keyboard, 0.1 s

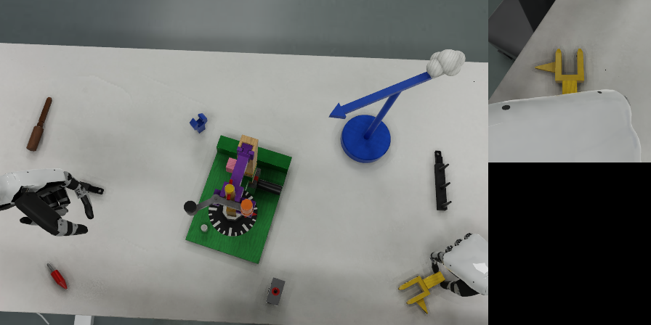R 355 944 72, -45 87 -22, -44 1 90, 17, tips -42 133 182, -43 172 195, -48 131 147, -67 136 137, -87 143 129. L -228 731 135, 76 49 -42, 4 61 79, 22, tips 18 112 196, 17 170 199, 28 130 154, 49 134 148, 71 139 144. Camera 956, 0 96 30, 100 0 0

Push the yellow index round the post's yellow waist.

R> r6 x17 L> x2
